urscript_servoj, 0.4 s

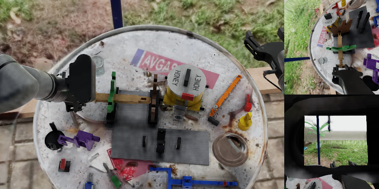R joints 24 122 -66 -122 -158 -68 170, 525 -222 254, 96 16 -25, 17 -99 2, 66. L joints -44 -74 113 88 115 70 -131, 465 208 60, 42 -19 -89, -90 2 -43, 36. Camera 12 29 846, 51 2 -86, 4 -100 0
servoj([0.4255, 2.1314, -1.1462, -2.1330, -2.7522, -1.1885, 2.9697]) # right
rq_move(0) # right
servoj([-0.7597, -1.2995, 1.9681, 1.5322, 2.0102, 1.2226, -2.2878]) # left
rq_move(114) # left

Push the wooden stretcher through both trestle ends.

servoj([-0.7624, -1.2945, 1.9710, 1.5468, 2.0107, 1.2321, -2.3053]) # left
rq_move(255) # left
